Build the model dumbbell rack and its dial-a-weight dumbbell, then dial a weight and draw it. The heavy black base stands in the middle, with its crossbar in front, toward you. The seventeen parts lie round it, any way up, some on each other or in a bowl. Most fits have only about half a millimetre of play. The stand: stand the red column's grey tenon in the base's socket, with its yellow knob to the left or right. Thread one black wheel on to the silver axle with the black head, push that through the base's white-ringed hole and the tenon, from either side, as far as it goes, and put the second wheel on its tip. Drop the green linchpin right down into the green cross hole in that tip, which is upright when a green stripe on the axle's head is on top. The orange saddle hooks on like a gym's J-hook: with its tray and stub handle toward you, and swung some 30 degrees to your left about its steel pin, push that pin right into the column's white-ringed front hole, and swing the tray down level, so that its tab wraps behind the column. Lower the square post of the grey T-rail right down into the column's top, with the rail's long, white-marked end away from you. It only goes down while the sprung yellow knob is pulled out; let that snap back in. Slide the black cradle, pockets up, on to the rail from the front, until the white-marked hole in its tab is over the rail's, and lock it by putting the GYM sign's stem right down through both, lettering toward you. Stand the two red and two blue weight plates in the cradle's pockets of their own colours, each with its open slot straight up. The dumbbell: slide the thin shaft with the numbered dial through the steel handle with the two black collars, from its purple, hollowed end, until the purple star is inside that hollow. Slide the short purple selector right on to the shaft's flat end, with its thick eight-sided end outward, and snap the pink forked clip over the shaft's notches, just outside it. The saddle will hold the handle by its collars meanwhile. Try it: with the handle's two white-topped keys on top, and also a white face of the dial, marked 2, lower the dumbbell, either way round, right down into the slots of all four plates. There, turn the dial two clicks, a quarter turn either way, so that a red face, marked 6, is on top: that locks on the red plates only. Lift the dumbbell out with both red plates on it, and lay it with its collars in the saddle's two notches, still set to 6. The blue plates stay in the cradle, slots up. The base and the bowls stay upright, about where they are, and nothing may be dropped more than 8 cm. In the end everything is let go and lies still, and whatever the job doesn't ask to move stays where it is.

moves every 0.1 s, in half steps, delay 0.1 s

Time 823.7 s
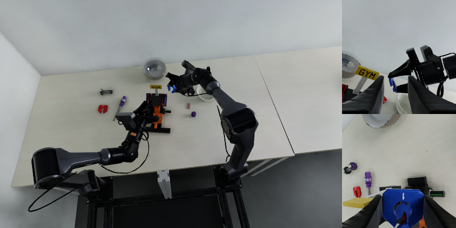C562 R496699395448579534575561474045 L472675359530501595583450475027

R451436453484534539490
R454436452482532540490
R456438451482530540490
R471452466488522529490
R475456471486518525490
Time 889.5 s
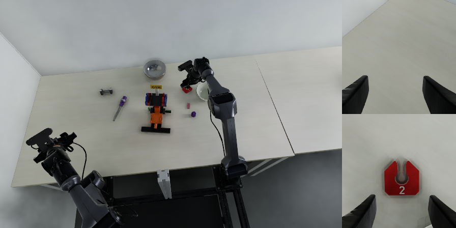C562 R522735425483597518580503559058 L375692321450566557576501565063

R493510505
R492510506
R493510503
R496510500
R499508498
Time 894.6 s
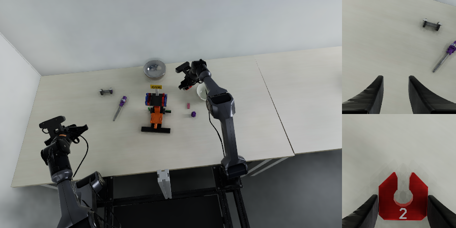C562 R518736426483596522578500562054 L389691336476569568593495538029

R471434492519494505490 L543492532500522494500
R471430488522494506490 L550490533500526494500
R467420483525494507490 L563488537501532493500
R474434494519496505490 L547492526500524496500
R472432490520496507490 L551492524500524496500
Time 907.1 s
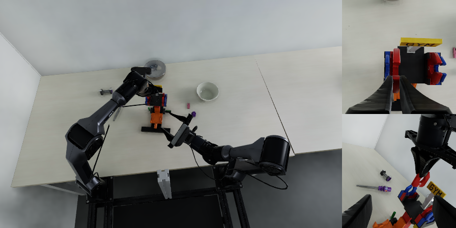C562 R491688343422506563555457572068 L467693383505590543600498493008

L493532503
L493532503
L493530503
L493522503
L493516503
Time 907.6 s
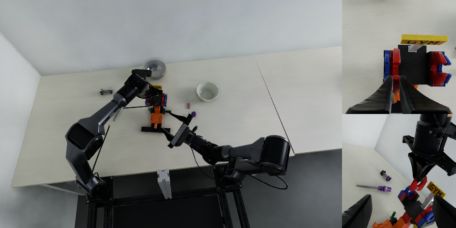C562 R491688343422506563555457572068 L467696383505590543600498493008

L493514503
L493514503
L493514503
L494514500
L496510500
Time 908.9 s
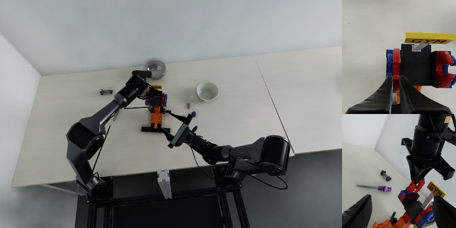C562 R490688343422506563555457572068 L466699383503591542600500493008

L502510499
L502506499
L500506500
L500508500
L499508498
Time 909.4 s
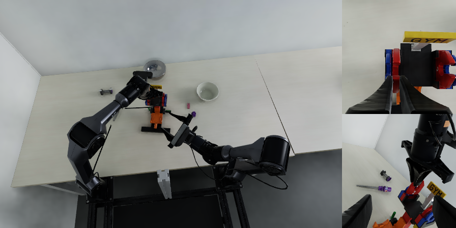C562 R490688343422506563555457572068 L467700383503591542600500492008

L499508498
L499506498
L499504498
L499504498
L499504498
L499504498
L499504498
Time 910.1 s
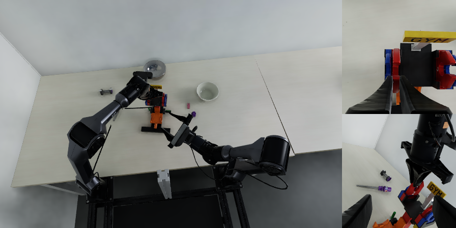C562 R490688343422506563555457572068 L467701383503591541600500492008

hold
L499508498
L500512500
L501514502
L501516502
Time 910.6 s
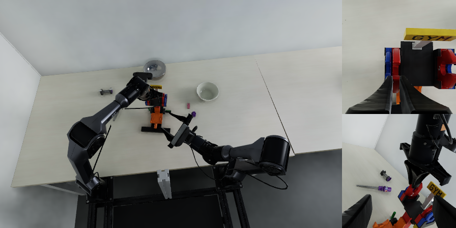C562 R490688343422506563555457572068 L466702383504591541600499492008

L500512500
L500506500
hold
hold
hold
R499470498505496511500 L498500501503498501514
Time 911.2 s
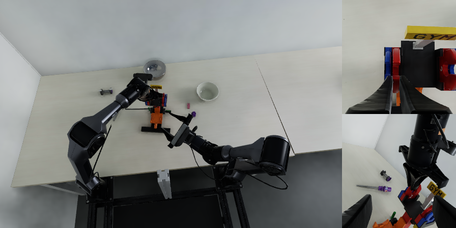C562 R490688343422506563555457572068 L466704383504591540600499492008

R497438497507490521500 L498500501503500501509
R497422499509486527500 L500498500503500501506
R494414496511480526500
R491418493512474523500 L502496499
R487454499504470509500 L501476493
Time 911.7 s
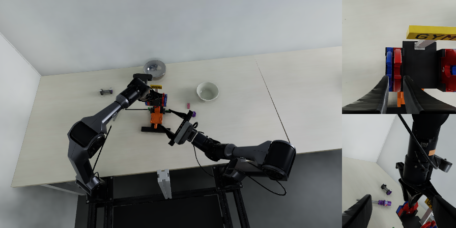C562 R490680343417496556553459574068 L466704383503591541600500492017

R484490504497468497500 L501456487
R485528517486472486500 L499442483
R487556527478476479500 L499438481
R492552527480482482500 L498450484
R497550529481488484500 L468466496504502505500
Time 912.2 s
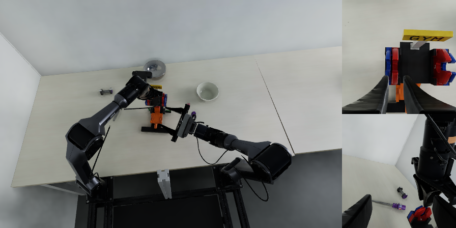C562 R488683346408504540535462585068 L467697382503591542600500493017

R500550532479492487500 L440478505511504511500
R503554538479492485500 L417482515517506515500
R502538532483494490500 L430486518516504513500
R505540533484496492500 L429486521517506515500
R509548537479496491500 L424488520518508517500
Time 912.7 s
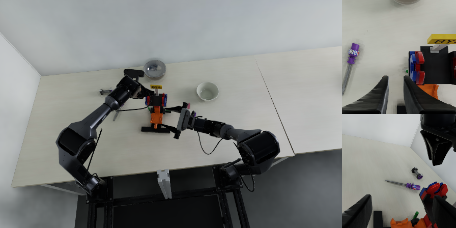C562 R488695352408521532525471592068 L456693383499587549599507491017

R512560545476496488500 L413488520521510519500
R509540533482498492500 L434490518517506515500
R511542532482498492500 L436490518515508515500
R515550537479498491500 L434492518517510519500
R520564544476498488500 L426494520518514523500
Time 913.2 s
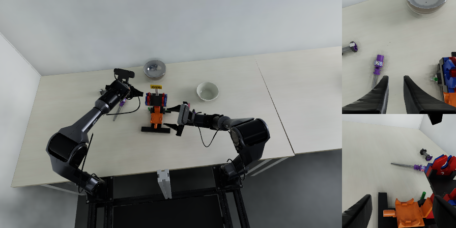C562 R491708359409534525521484597068 L441692386492580559597520486017

R516546534482500492500 L441494515514510518500
R517548532482500494500 L446496516514512518518
R522556537482500492500 L446496516513514521518
R526568541477500492500 L440498518514516523510
R519548531482500494500 L452498515509512518500
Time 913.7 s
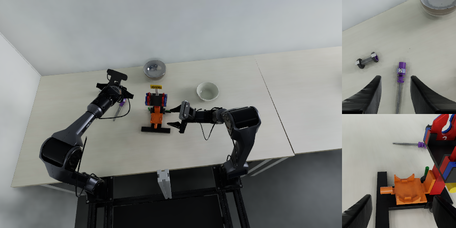C562 R494720364411543518518496598068 L430693389488574566592533481034

R510522520490500497500 L447502518512516523500
R503502514 L437506521512522530500
R503496512 L435514527513530536500
R503494512 L434520529511534537500
R502494510 L445526534508536536500
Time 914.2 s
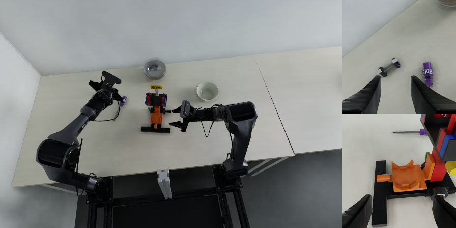C562 R496725366412546514517502598068 L418696393485567573581551471034

R502494510 L452534535506538534500
R501494508 L459546536503540533500
R500496506 L462554535500542530500
R500498504 L466562538496542528500
L468566539495544526500
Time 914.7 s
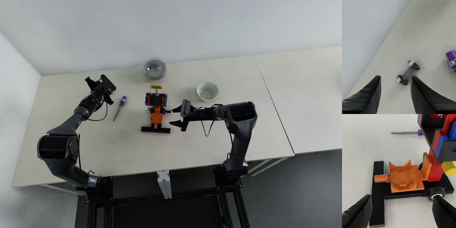C562 R496725367412546515518502598068 L408703399492561579558567454034

L471572540495544524500
L470570543496544521500
L480548534499532513500
L478550531499530509500
L474556532499530509500
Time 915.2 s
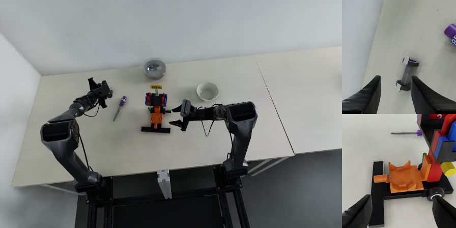C562 R496725367412545515518502598068 L403718406506565576533571437034

L475558534499530509500
L472556527499524507500
L477546522500520504500
L480536519499516503500
L483528516501512502500
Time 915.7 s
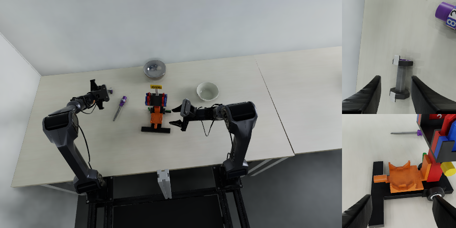C562 R496725367412545515518502598068 L399731411518567572517570431034

L484522513501510502500
L485518511501506502500
L485516511501506502500
L485514511
L487514510503506501500
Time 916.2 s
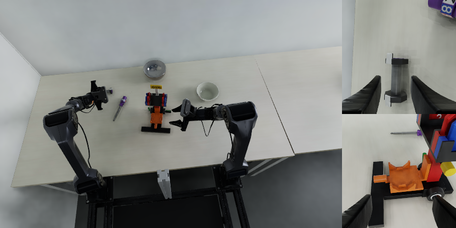C562 R496725367412545515518502598068 L398735412522567571512570430034

L487514510
L489508509
L488504507
L490498506
L490498506
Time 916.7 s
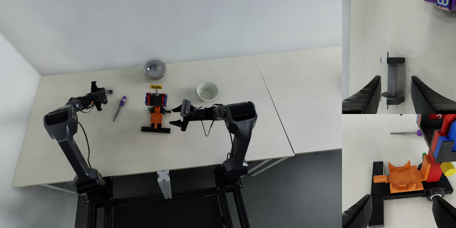C562 R496725367412545515518502598068 L397737412524567570510570429034

L490498506
L492498506
L493498505
L495498504
L497498503
hold
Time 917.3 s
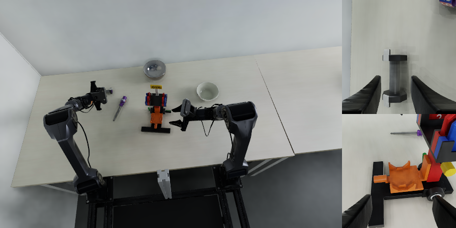C562 R496725367412545515518502598068 L396737413524567571509571430034

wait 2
L503508507
L507516517
L507522523498498501500
L508524525
L507518517
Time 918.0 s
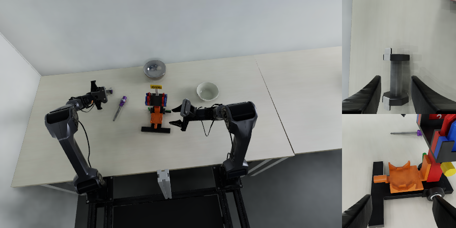C562 R496725367412545515518502598068 L396739416524566571511571430034

L503516514
L502516514
L501516517
L500512511
L502510510
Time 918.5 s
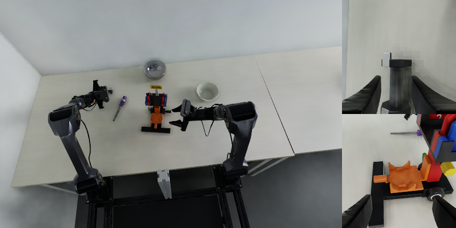C562 R496725367412545515518502598068 L397742419524567571511571430034

L502512510
L503512514
L503512512
L500510506
L499506503
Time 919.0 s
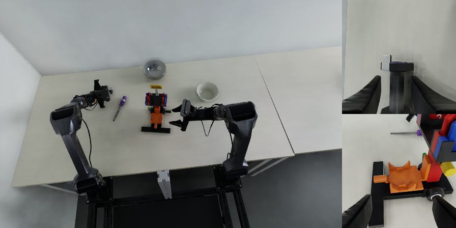C562 R496725367412545515518502598068 L397744421524566571511571430034

L498504501
hold
L500502500499496503465
L500502500499496503465
L500502500499498503480
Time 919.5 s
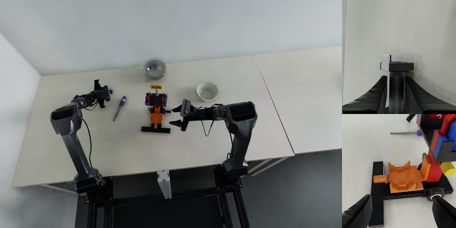C562 R496725367412545515518502598068 L397745421523567571512570430018

L502502499501500502485
L502502499500500500484
L501502497500500500484
hold
hold
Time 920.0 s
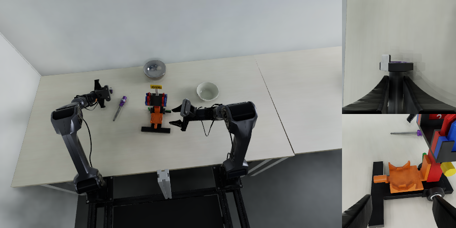C562 R496725367412545515518502598068 L397745422522567571512571430016

hold
hold
L501486497
L501468497
L499456498
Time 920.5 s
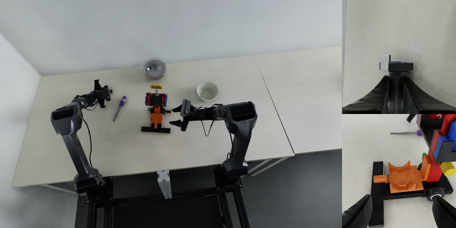C562 R496725367412545515518502598068 L397745421522567571512570430016

L499444503
L520440490504502500490
L544442475504504498490
L562448466504506498490
L568450461505506496490
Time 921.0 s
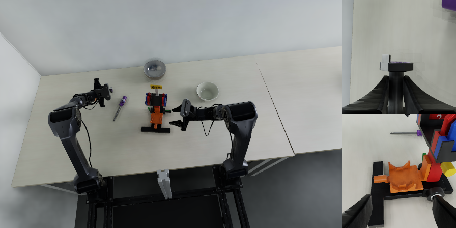C562 R496725367412545515518502598068 L401737417523568570511569429016

L566450460507504495490
L561450460507504497490
L561452460507504497490
L561454458507504497490
L560454456507504495490
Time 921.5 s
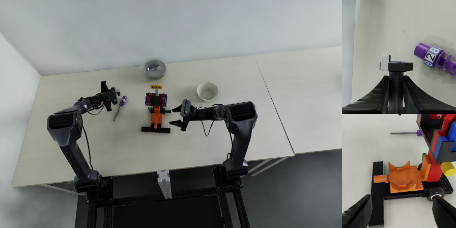C562 R496725367412545515518502598068 L416731407528567569510570429016

L558456452509504496490
L560458452509504496490
L558460452509504496490
L557462450509504496490
L559462448509504496490
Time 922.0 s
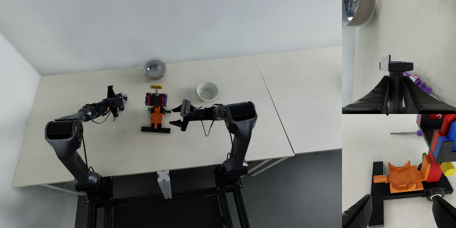C562 R496725367412545515518502598068 L428725395532564570509571430016

L556464447509504496490
L558466446509504496490
L558468446509502496490
L558470446509502496490
L559476450508504499490
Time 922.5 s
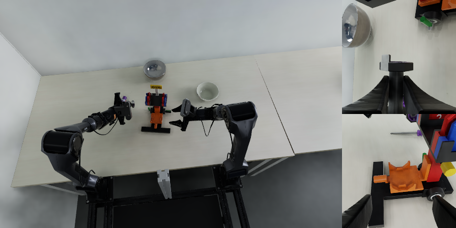C562 R496725367412545515518502598068 L440721382535562570507573432016

L562478451508504499490
L554480463508504499490
L560488471506504500490
L566496477503504501490
L555494486
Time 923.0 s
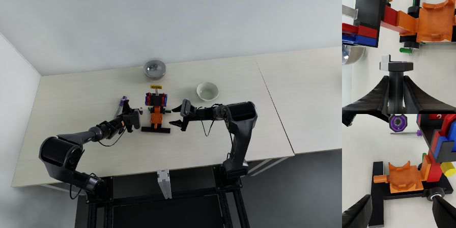C562 R496725367412545515518502598068 L453720372537561570504574433016

L558504494501504502490
L566514503498504501490
L572516507498504501490
L565514512498502501490
L555512514501502502490
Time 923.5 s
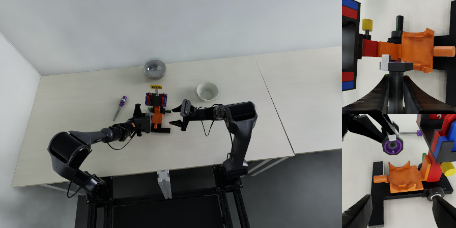C562 R496725367412545515518502598068 L465725368538565566498572430016

L547510515501502502490
L539506516
L535502516502500499490
L528500516
L526496515504500498490
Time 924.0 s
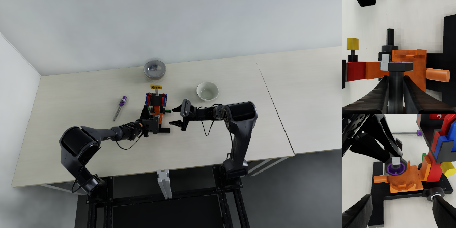C562 R496725367412545515518502598068 L473730368537568563495570428016

L525496514
L523494514503502497490
L517496515
L513496516
L511494515505500496490
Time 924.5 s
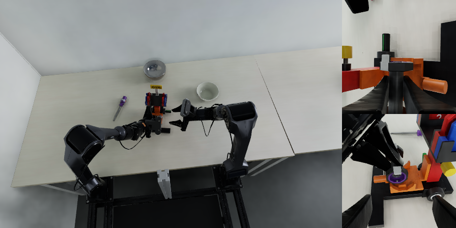C562 R496725367412545515518502598068 L475732368537569562494569427016

L509488518507498495490
L509486516507498497490
L509486516507498497490
L509486516507500497490
L509486516507500495490
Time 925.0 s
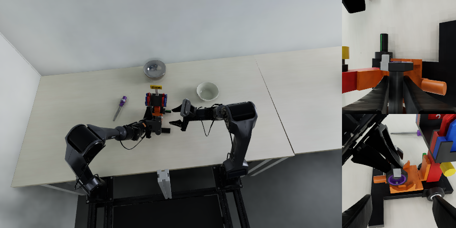C562 R496725367412545515518502598068 L475733368537569562494569427016

L508486514505500496490
L505488511
L501492508
L500496504
hold
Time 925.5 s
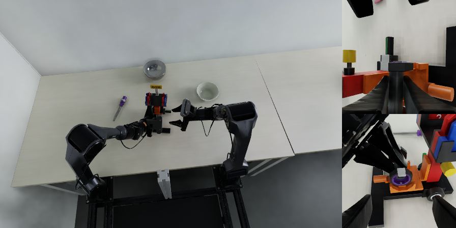C562 R496725367412545515518502598068 L477731370538567564495570429016

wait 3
L499506503
L498512505501500497490
L496516506
L497518503
L497520499
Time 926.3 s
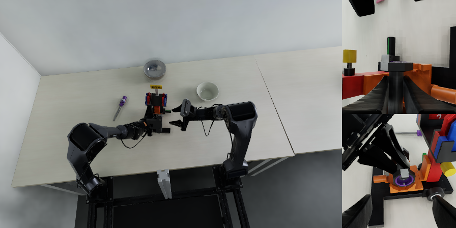C562 R496725367412545515518502598068 L477732371539566564496571430016

L496522495
L496522495
L495518493
L495518493
L495518493
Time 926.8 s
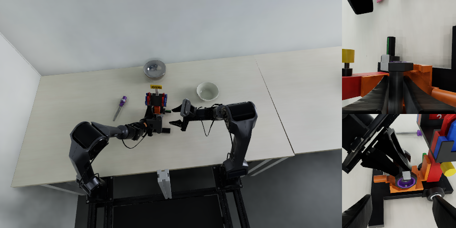C562 R496725367412545515518502598068 L477733372540565565497572430016

L495518493
L495516493
L495516493
L495518493
L494518492
L495514489496502502490
L495510487
L494508485498502501490
L491506484
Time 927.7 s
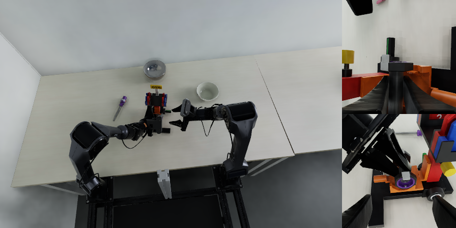C562 R496725367412545515518502598068 L477734371540565565497572430016

L493508488
L495508493
L497510497
L497514497
L496514495
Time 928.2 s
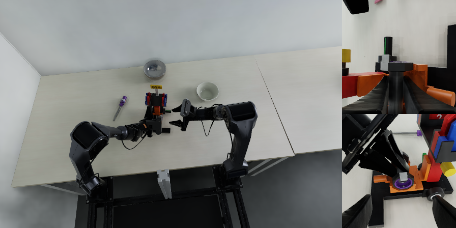C562 R496725367412545515518502598068 L477734371541564565497572431016

L496510495
L496510495
L496510495
L496510495
L496508495
L498506496
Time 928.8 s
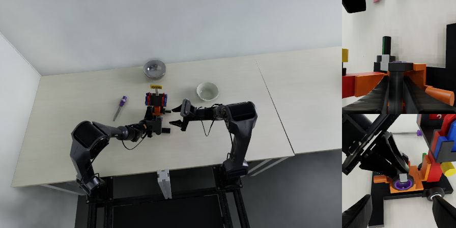C562 R496725367412545515518502598068 L477735371540565565496572430016

L498502496
L498502496
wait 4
R515502515501516497477 L497502499498502501514
R531506533501532497477 L499502498498502501505
R548514543500544494487
